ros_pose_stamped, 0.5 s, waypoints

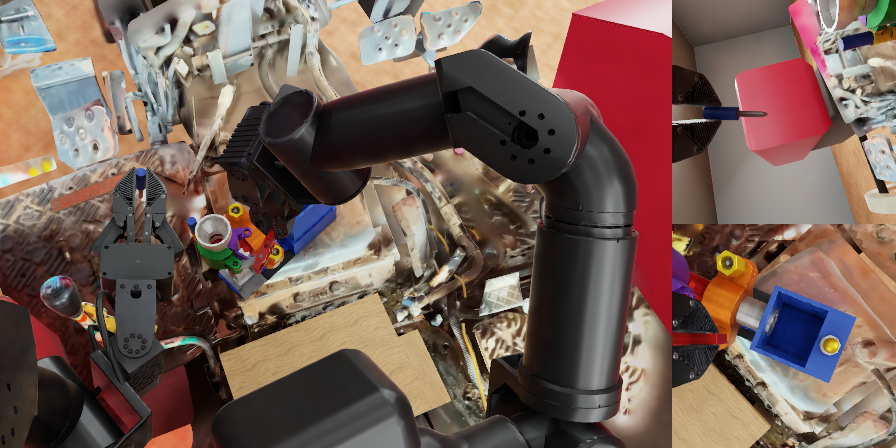R 441 -71 269, 1 -1 -100, -69 -72 0, 10. L 479 79 450, 96 -24 -14, 27 93 26, 12. Camera 7 4 1167, 41 -16 -90, -38 -93 0
right_pose: {position: {x: 0.4405, y: -0.0714, z: 0.2694}, orientation: {x: 0.928, y: -0.373, z: 0.004, w: 0.003}}
right_gripper: {position: 0.0101}
left_pose: {position: {x: 0.4789, y: 0.0789, z: 0.4500}, orientation: {x: 0.189, y: 0.732, z: 0.008, w: 0.655}}
left_gripper: {position: 0.0124}

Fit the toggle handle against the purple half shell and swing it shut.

right_pose: {position: {x: 0.4404, y: -0.0714, z: 0.2693}, orientation: {x: 0.928, y: -0.373, z: 0.005, w: 0.003}}
right_gripper: {position: 0.0000}
left_pose: {position: {x: 0.4154, y: 0.0460, z: 0.4276}, orientation: {x: 0.225, y: 0.709, z: -0.075, w: 0.664}}
left_gripper: {position: 0.0000}
